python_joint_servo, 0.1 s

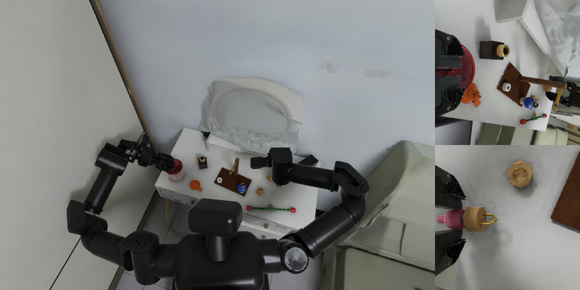R joints 65 -120 -63 -129 -19 72 66, 412 -308 37, 6 -15 -99, 99 -10 8, 28. L joints -55 62 -43 -92 39 27 -80, 474 217 112, -1 -83 -56, -99 -5 10, 10. Camera -157 -5 1175, 57 0 -82, -3 -100 -2
right.servo_j([1.136, -2.095, -1.107, -2.244, -0.325, 1.259, 1.146])
right.gripper.move(0.028)
left.servo_j([-0.961, 1.083, -0.743, -1.604, 0.684, 0.474, -1.396])
left.gripper.move(0.010)

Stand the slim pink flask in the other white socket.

right.servo_j([1.102, -2.109, -1.126, -2.275, -0.345, 1.304, 1.171])
right.gripper.move(0.000)
left.gripper.move(0.017)
